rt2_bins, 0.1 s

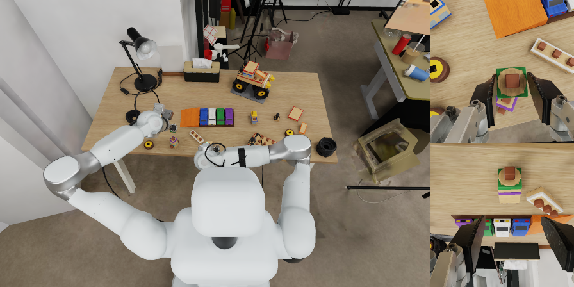R 526 71 88, 71 2 -70, -3 100 0, 59. L 594 257 141, 50 -12 -86, -22 -98 1, 30. Camera -171 20 1177, 55 2 -84, 2 -100 -1

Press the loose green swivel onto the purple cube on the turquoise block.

0 128 128 128 128 128 128 109 121 129 118 129 127 113 208
